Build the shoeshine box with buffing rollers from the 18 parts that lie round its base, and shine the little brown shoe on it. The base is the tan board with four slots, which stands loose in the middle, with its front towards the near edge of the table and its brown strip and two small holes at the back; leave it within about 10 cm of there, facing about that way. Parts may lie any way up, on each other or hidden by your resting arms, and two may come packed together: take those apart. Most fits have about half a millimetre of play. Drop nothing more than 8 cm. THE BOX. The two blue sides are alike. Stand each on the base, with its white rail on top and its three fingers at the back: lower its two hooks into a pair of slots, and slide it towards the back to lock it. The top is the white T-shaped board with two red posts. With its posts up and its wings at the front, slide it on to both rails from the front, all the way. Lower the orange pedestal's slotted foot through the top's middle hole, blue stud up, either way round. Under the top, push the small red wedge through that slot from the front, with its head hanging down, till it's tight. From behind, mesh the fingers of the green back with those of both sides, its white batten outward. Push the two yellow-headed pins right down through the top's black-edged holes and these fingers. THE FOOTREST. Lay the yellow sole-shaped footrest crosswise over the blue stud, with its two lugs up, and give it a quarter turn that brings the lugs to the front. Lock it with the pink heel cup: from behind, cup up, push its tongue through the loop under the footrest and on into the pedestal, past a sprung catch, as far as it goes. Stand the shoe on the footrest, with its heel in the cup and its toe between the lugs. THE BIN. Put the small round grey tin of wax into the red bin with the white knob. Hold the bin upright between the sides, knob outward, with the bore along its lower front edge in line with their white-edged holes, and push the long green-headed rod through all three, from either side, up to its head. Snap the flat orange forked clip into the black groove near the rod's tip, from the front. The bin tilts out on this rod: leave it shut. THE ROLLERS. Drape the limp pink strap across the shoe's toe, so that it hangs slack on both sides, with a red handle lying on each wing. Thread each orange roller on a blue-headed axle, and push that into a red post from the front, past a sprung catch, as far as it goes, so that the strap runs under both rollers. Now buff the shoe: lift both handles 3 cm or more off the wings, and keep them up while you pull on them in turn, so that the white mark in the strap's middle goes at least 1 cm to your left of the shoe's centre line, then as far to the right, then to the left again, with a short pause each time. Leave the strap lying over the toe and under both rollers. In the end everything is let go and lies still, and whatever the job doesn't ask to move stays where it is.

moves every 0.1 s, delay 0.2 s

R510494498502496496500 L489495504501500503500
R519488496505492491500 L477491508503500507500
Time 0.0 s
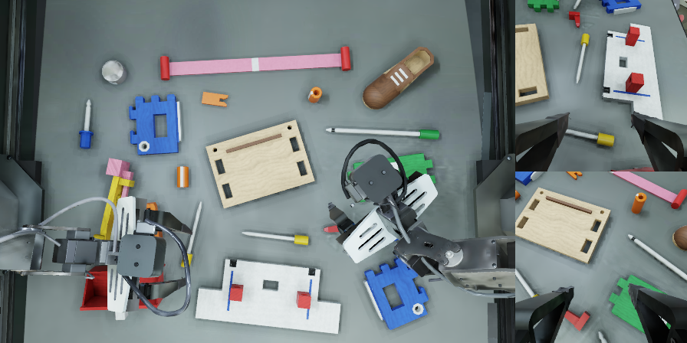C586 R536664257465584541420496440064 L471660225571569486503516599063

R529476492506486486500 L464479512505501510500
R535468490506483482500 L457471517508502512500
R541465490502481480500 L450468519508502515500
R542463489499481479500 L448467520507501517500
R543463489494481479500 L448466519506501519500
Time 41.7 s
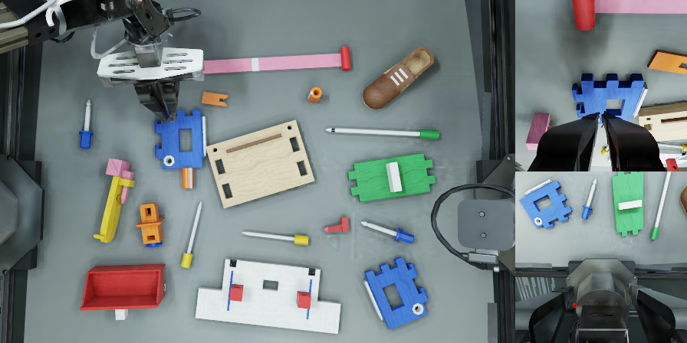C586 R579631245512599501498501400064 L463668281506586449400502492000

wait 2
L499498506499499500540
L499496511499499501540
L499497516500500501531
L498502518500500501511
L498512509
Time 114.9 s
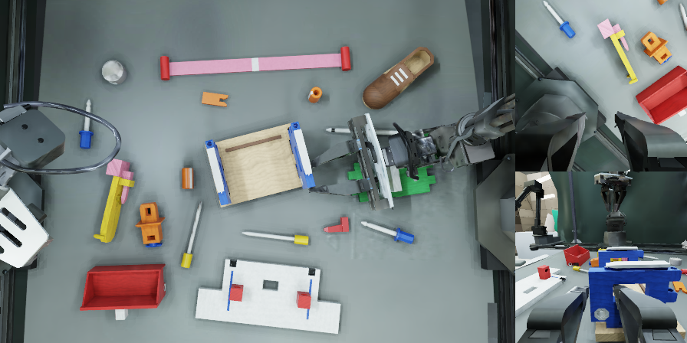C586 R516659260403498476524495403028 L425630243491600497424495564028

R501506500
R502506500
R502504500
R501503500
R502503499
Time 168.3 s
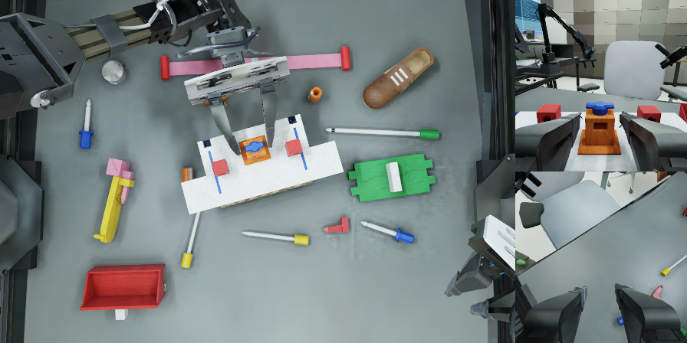C586 R561633209460570440582498443031 L496648265523498403597503523038

R511472436475471519500 L494498523
R508468444474477522500 L490495537
R505467450473482524500 L488493544501500499500
R499468460475491524500 L495469525511501493500
R495469468476497524500 L503447503521503486500
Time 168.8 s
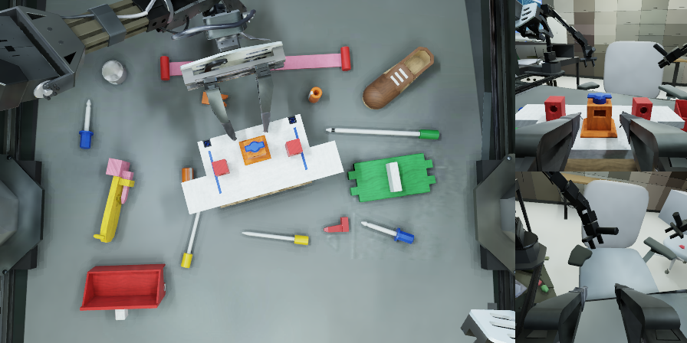C586 R564619182475532408596520481031 L494648275524498403597503524038

R489474478480504524500 L514447481531506483500
R485480484483509524500 L520456470539509481500
R481489492488515522500 L523473464541511482491
R478496497492519521500 L523481465541512482491
R475507504499523519500 L523486467540512481495
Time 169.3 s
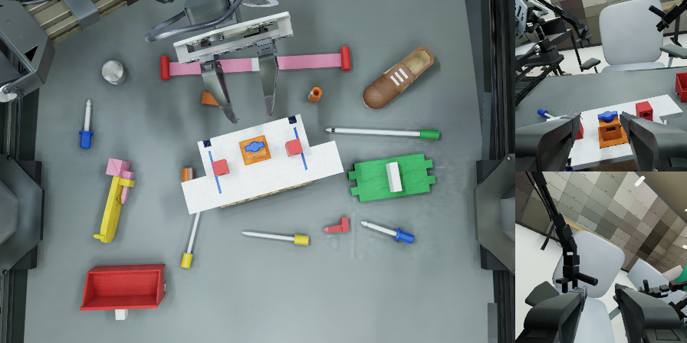C586 R560607173468498405580552471031 L497636274520530407597479514037

R474514509504525517500 L523488469540513481500
R475525515510527515500 L523491469539515481500
R477533519515528513500 L522494468537517482500
R481536522519526510500 L522493468536519481500
R484535523521523508500 L522493469535520481500
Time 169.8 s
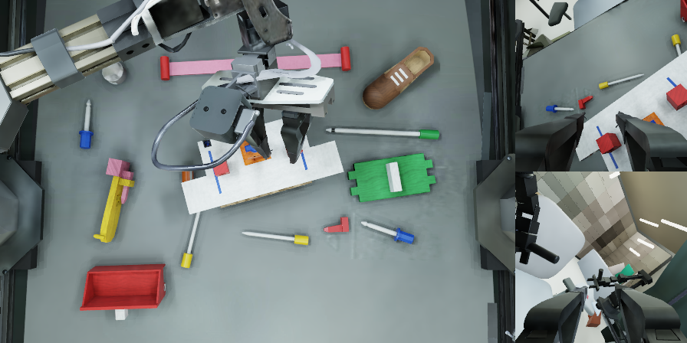C586 R550612175439489421544578455031 L507635261516574434586457473030

R488530520518518505500 L522492470534521480500
R492524516515513503500 L523492470534523481500
R497512511507508501500 L523495470533524482500
R500505507502504500500 L523497470533525483500
R502499503 L523513469532527486500
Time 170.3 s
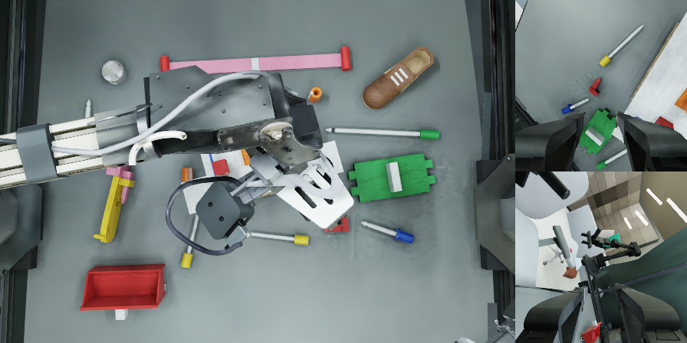C586 R544626181420501440523593471031 L517636250523593472557464426030

R501497502499500501500 L523525469531528489500
R502496501 L518543477522522497500
R501496501 L511558484515514504500
R501495502 L509559494509507506500
R501496502 L509555497505504504500
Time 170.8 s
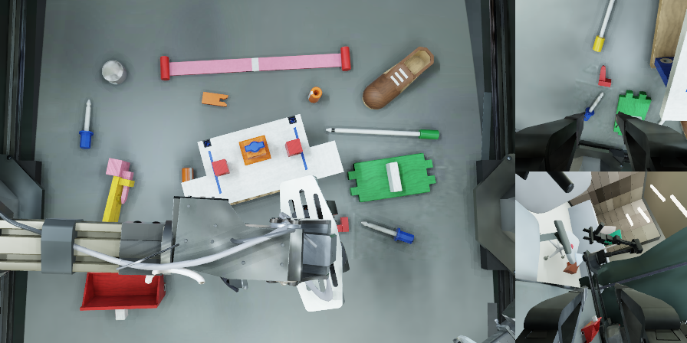C586 R544627181420503441523593473031 L526647237531595500519494402030

R501496502 L507545497503503502500
R501495502 L506536497501501501500
R501496502 L503520497
R500496503 L501508497
R500496503 L503498498
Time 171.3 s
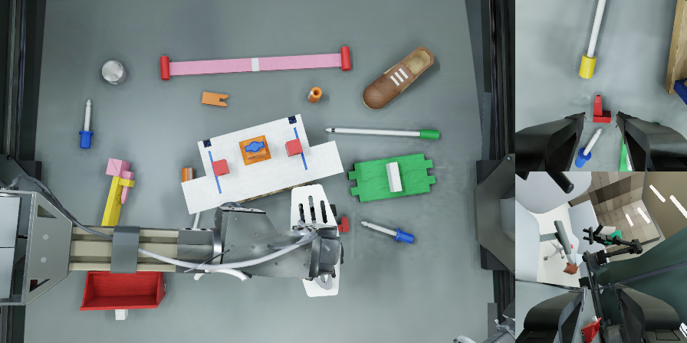C586 R544627181420503441523593473031 L528669237525597505515501401030

R500496502 L504496500501501498500
R500496503 L505495500
R500495503 L504495499
R500495503 L503495499
R501496502 L504494499
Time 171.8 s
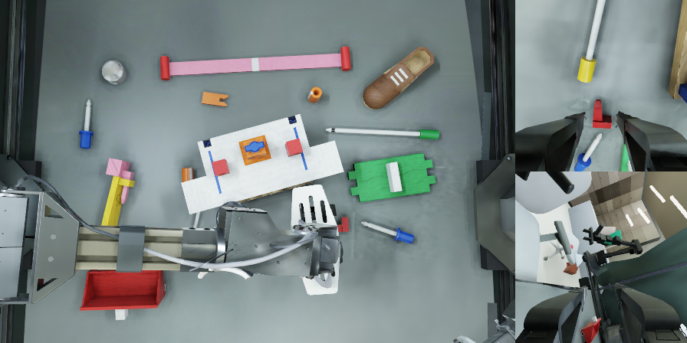C586 R544627181420503440523594473031 L529670237525597505515501401030

R500496503 L503495499
R500496503 L503495499
R500496503 L503495499
R500496503 L503495499
R501496502 L503495499
R501496503 L503495498
R501496502 L503495498
R500496503 L502497498
R500496503 L502496499
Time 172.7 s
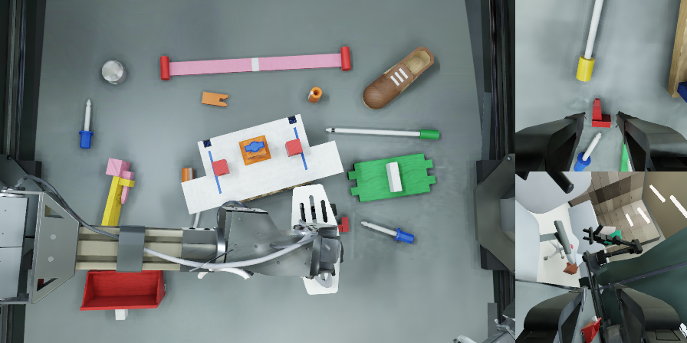C586 R544627181420503441523593473031 L529670238526597505514502401030

R501496502 L501497499
R501496503 L501498499
R501496502 L501497498
R500496502 L501498499
R500496502 L501497498
R500496503 L501498499
R501496502
R501496502
R500496503
R501496503
R501495502
R501496502
R501496502 L502507499
R501496503 L504515499
R501496502 L505520499
R501496502 L503525499
R501496502 L502525500
